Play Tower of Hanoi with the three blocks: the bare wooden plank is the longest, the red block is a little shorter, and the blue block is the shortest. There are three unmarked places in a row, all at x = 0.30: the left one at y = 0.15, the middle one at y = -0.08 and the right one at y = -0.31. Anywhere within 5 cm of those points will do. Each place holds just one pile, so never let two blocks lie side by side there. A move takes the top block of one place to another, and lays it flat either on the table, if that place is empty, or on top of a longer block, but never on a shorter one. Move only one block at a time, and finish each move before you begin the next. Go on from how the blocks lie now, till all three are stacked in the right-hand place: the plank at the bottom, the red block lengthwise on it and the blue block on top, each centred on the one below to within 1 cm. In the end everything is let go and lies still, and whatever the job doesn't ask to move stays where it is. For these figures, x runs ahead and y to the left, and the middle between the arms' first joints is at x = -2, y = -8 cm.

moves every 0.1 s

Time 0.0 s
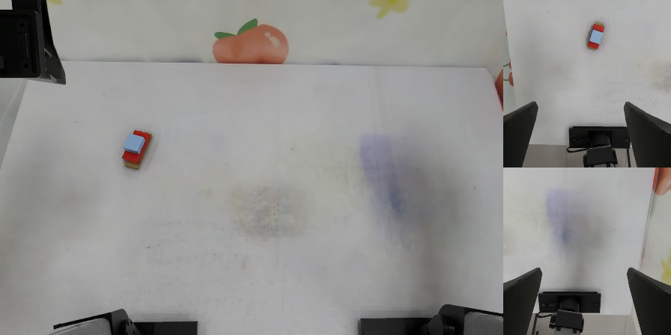C568 R582574305504587550600494503087 L442575307500585552600499502087

R486504501501497502500
R472508503501493504500
R462512503502491504500
R459509501504491503500
R458507499505491503500
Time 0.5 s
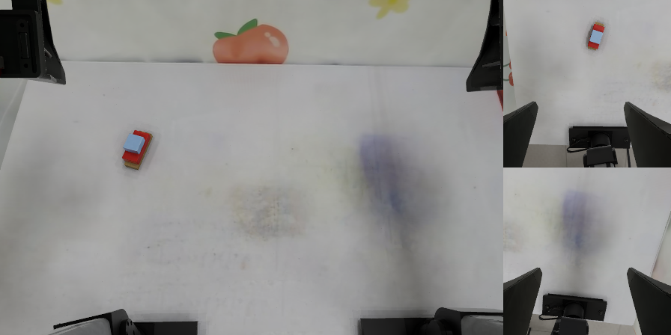C568 R570579308496587550599496516087 L442575307500585552600499502087

R459506499504492502500
R461508499504493502500
R463509500503493501500
R464509500504494501500
R464508501504494501500
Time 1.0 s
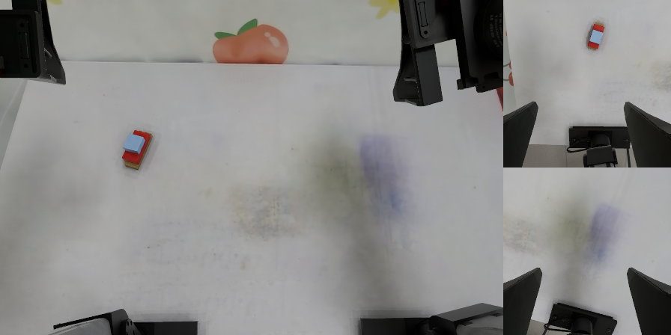C568 R551584310485585551595498531087 L442575307500585552600499502087

R465509500504494501500
R465508501504493501500
R465510501503493501495
R465511502503493500495
R464514503502493500495
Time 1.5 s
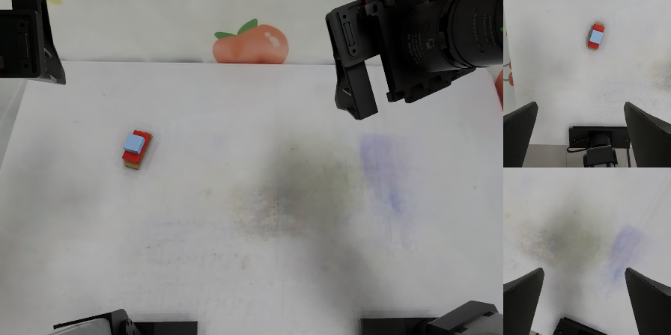C568 R535587311476581553589498545082 L442575307500585552600499502087

R464517504501493500500
R464517504501493500500
R464517504501493500500
R463516504501492500500
R463516504501492500500
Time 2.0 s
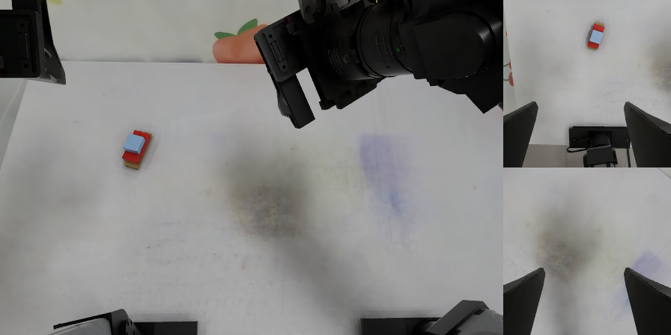C568 R518593313467580551582498557081 L442575307500585552600499502087

R463516503501492500494
R462515503501491500494
R462514504502491500495
R460512505502491501500
R459509505503490502500
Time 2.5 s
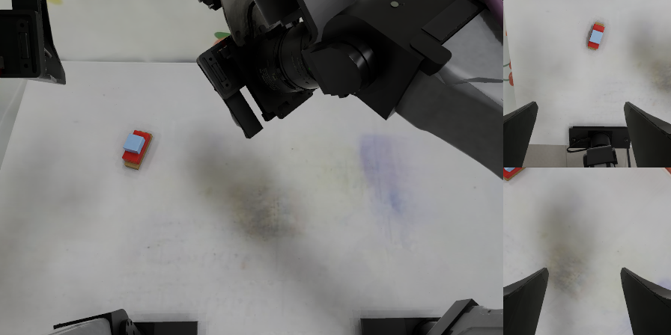C568 R503601315462580546575498566074 L442575307500585552600499502087

R458505506504489503500
R457504507504489504500
R456504506504488504500
R456506505503488504495
R456506504503487504495
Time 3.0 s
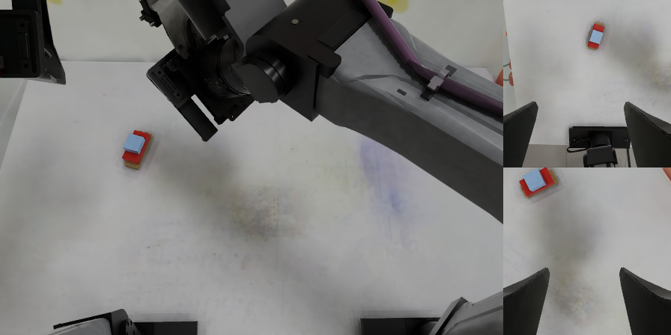C568 R487607317455578543566497575070 L442575307500585552600499502087

R455507504503487504500
R455507503503487504500
R455509503503487504500
R456510503502487505500
R457511503502487505500
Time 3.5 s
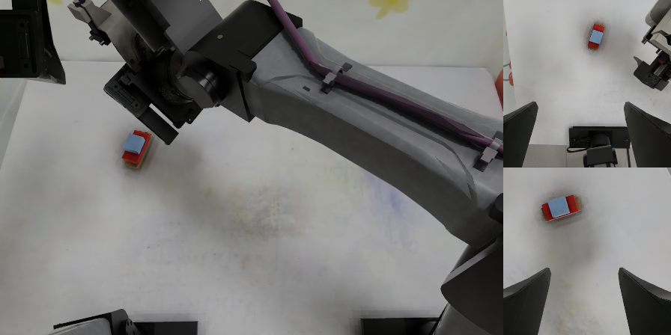C568 R471615320447576537554497584069 L442575307500585552600499502087

R457513502502487505500
R457515502502486505500
R458516501502486504500
R471509500502489504500
R475509499502490504500
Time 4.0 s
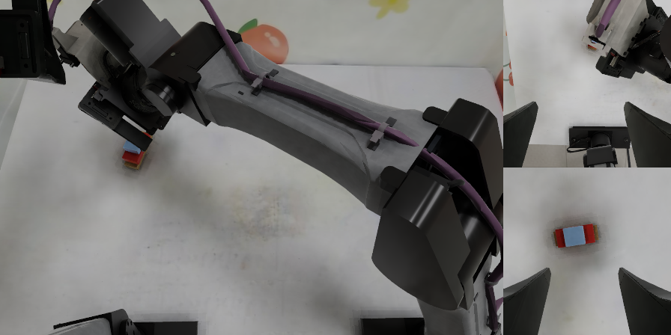C568 R458624321440575530542498591069 L442575307500585552600499502087

R476508500502491505500
R475511500502491504500
R481509498501493503500
R485507498501493503500
R487504500502494504500
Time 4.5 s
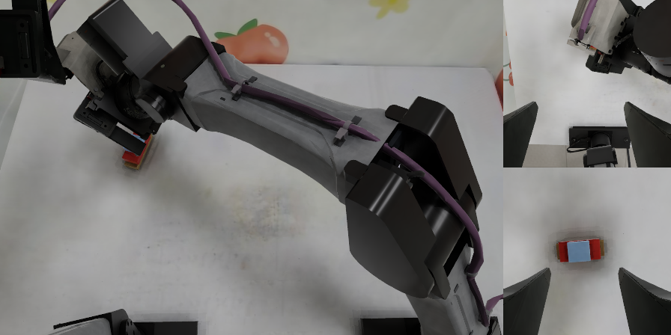C568 R453629322437573526536497593069 L442575307500585552600499502087

R488505500501494503500
R491509498500495502500
R492511498500495502500
R492509499500495502500
R495511497500496501500
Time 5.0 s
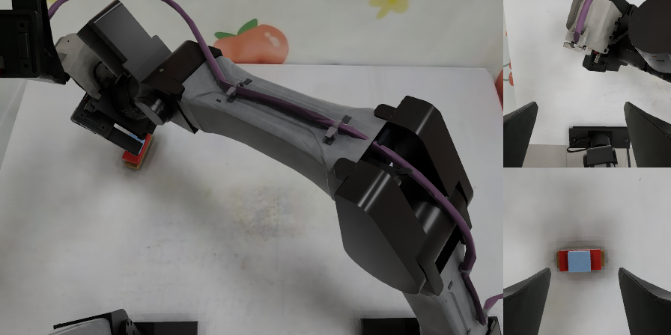C568 R450630322434571525532497595069 L442575307500585552600499502087

R496514497499496500500
R497512497499497500500
R498511497499497500500
R498509497
R498508497
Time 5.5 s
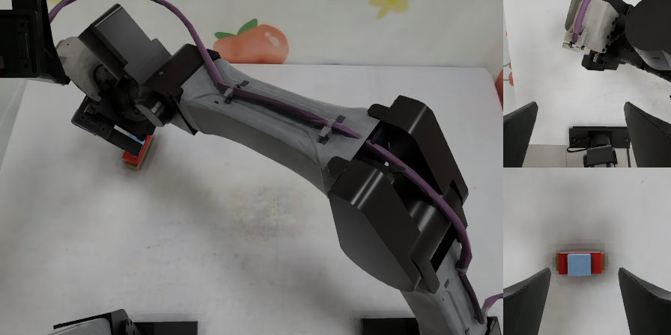C568 R450632322433570524531497595069 L442575307500585552600499502087

R499509497
R499509497
R500508497
R500506498
R499502499
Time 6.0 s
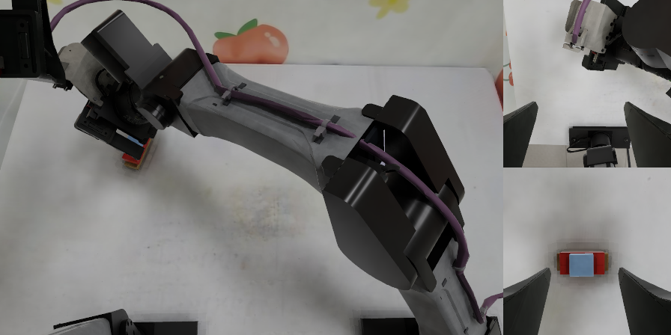C568 R450634322433571522529498596069 L442575307500585552600499502087

hold
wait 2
R499506499
R499512498
R500516496
R501517495
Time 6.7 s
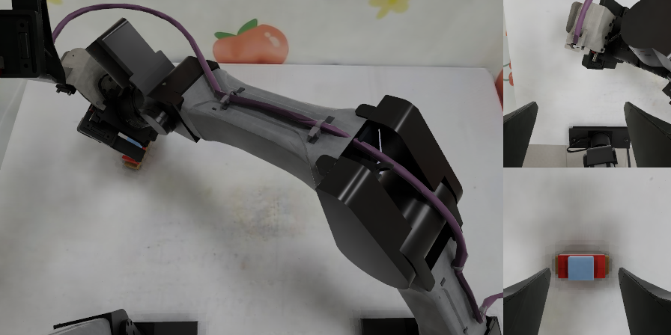C568 R449637322432570523529497596069 L442575307500585552600499502087

R500511496
R499508497
R499507498
R500509498
R500511497
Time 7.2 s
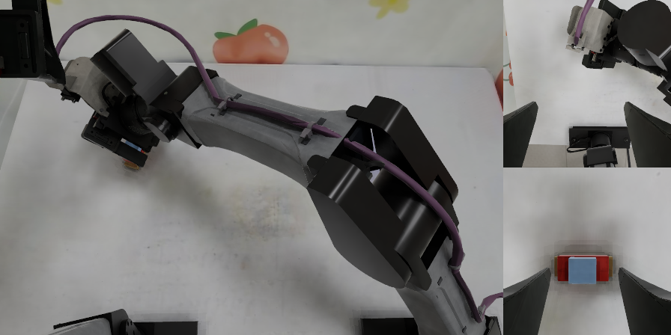C568 R449641321432570522529497596069 L442575307500585552600499502087

R500510498
R500506498
R500503498
hold
hold
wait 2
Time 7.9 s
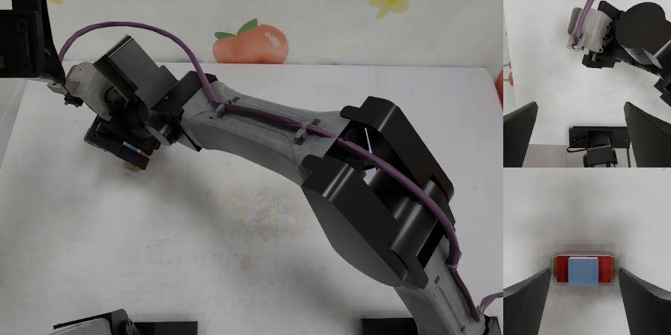C568 R449643321433571522529498596069 L442575307500585552600499502087

hold
hold
hold
hold
hold
R501499501500501500460
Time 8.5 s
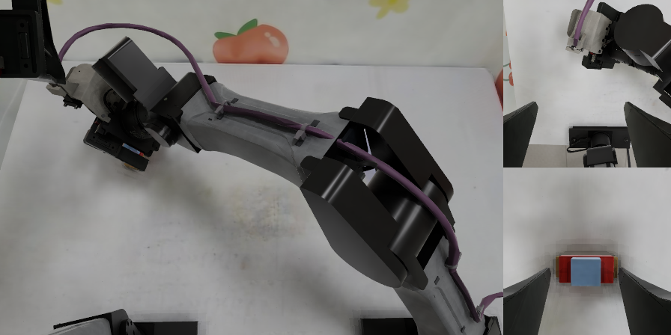C568 R449643320433571522528498596060 L442575307500585552600499502087

R501499501500501500460
R500499501500501500460
R500499501500501500471
R500498501500500500472
R500498501500500500473
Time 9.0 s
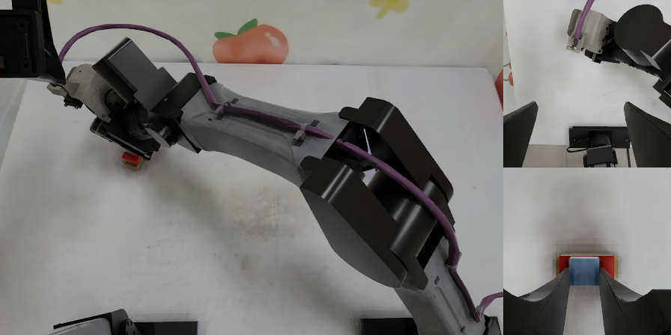C568 R449643320433571522529498596029 L442575307500585552600499502087

R500498501500500500473
R500484501
R500469501
R511462502
R519457505503500504490
R530456504504500505490
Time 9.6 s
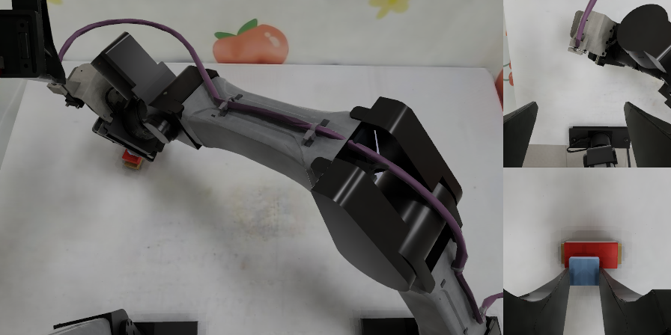C568 R453640318436574520529500596029 L442575307500585552600499502087

R540458505504500505490
R543466506504499505490
R542472504503497504490
R542477501503496504490
R541477500503496504490
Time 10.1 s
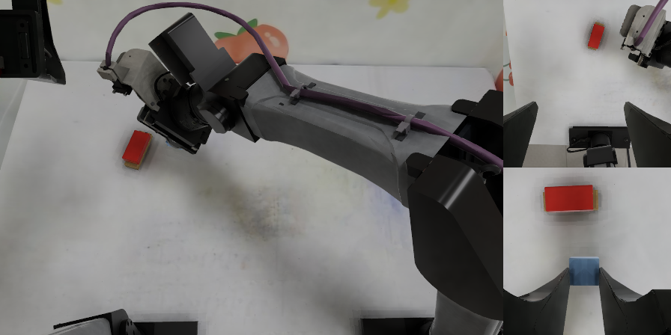C568 R472635319437574522532499595029 L442575307500585552600499502087

R541477500503496505490
R540477501503496505490
R540478501504496505490
R540480500504496505490
R540481499504495505490
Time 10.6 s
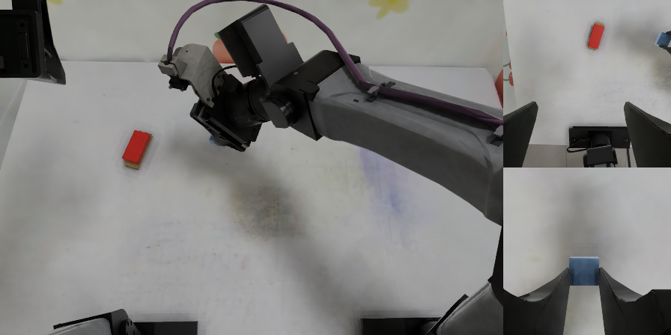C568 R490633320437574523533500594029 L442575307500585552600499502087

R540482499503495505490
R540483498503495505490
R540484496503495504490
R540485496503495504490
R540486496503494504490
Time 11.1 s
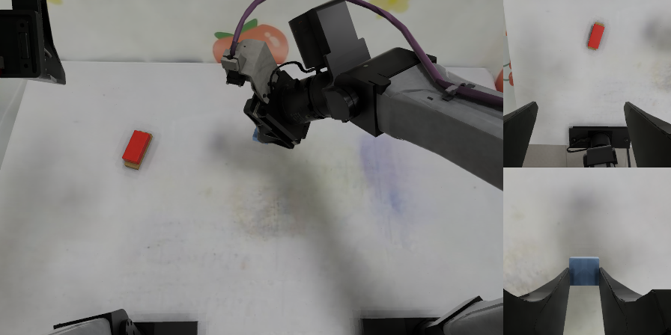C568 R508631320436573523534500594029 L442575307500585552600499502087

R540487497503494504490
R540487496504494504490
R539487496504494504490
R538487496505494505490
R538488497505494505490
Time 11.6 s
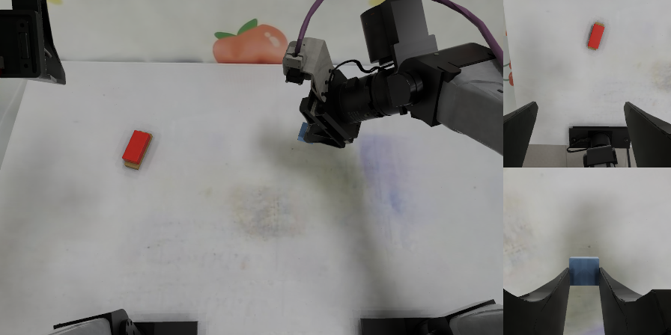C568 R527631320436574522534501594029 L442575307500585552600499502087

R538489496505494505490
R537490497506494504490
R536491498506494504490
R536492498506494504490
R537492499507494505490
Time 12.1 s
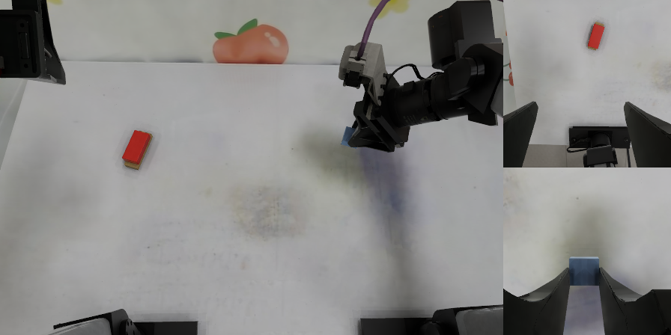C568 R546632318436574521534503594029 L442575307500585552600499502087

R537494502507494505490
R536497504507494504490
R535501507508494504490
R534503509508494504490
R521499509508494504490
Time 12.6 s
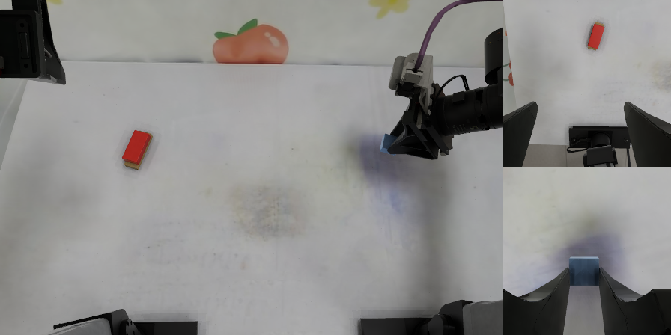C568 R562636317434573520533504594029 L442575307500585552600499502087

R515504509508495503490
R512507508508496503490
R513510507506497504490
R508506505505498504490
R501506504504498504490
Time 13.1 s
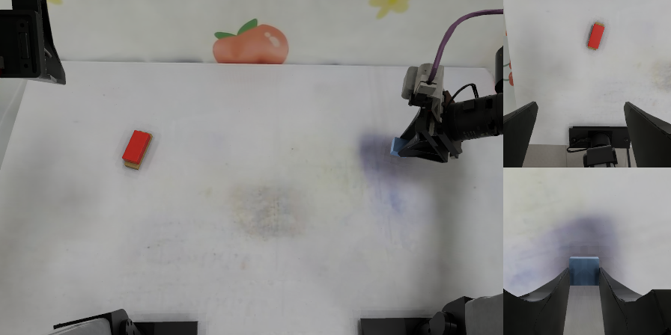C568 R568641318434572521530500595029 L442575307500585552600499502087

R498506504504498503490
R497510501502499504490
R496510498501499504490
R496508498501499504490
R497507499501500504490
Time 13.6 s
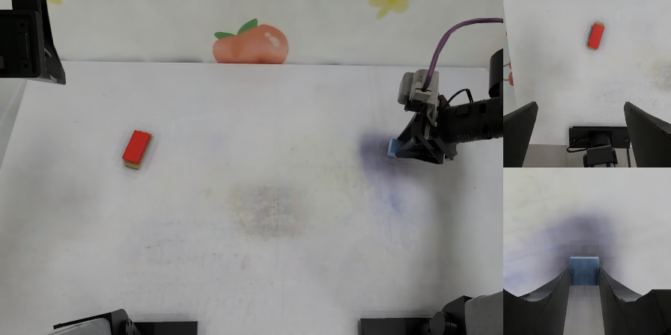C568 R568645319434572521529499596029 L442575307500585552600499502087

R497507499501500504490
R496508499501500504490
R496505499501500504490
R496501498501500504490
R497499498501500504490
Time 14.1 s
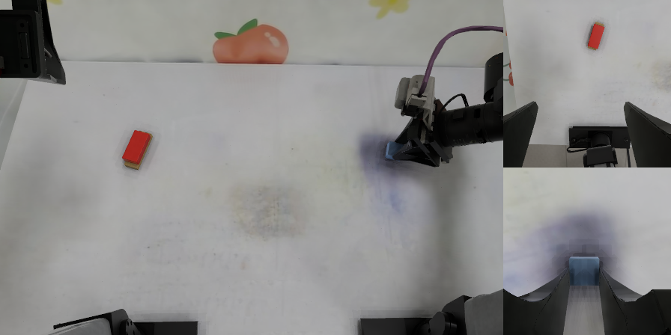C568 R568648319434572521529498596029 L442575307500585552600499502087

R497498499501499504490
R497498500501499504490
R497498500501500504490
R498497500501500504490
R498498500
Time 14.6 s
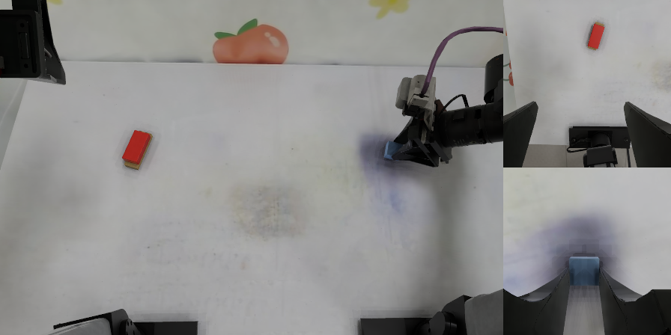C568 R568647319432570522529498596029 L442575307500585552600499502087

hold
hold
hold
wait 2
R501503499
R501506500
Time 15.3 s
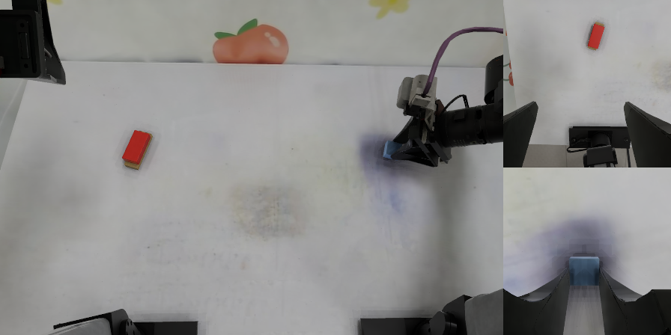C568 R567647319431569522529498596029 L442575307500585552600499502087

R500505500
R500504499
R500502499501500499524
R500502500501500499524
R500501500500500499520
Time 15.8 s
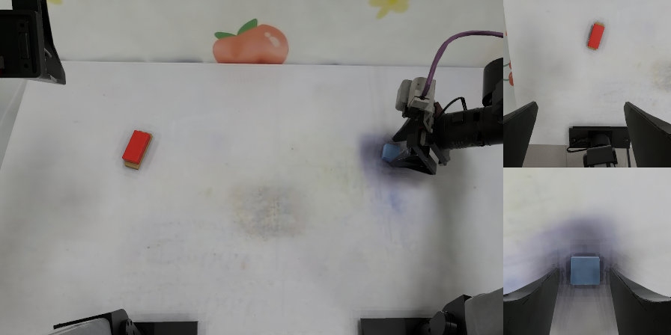C568 R567649319431569521529499596051 L442575307500585552600499502087

hold
hold
hold
hold
R500486500500500499517
R500471499500500499517
